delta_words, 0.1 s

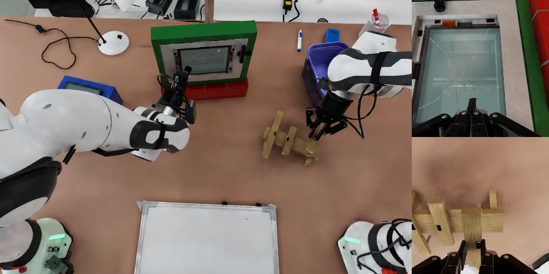R 377 804 336, -19 88 -43, 92 1 -39, 23. L -58 742 560, 38 -1 93, 0 100 2, 0. Camera 927, 1 93 38, 100 -1 0

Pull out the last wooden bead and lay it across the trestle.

R left 2 down 23 near 6 tipnear 4 ccw 1 tipleft 1 close 23 L left 2 down 1 away 1 tipaway 0 close 1
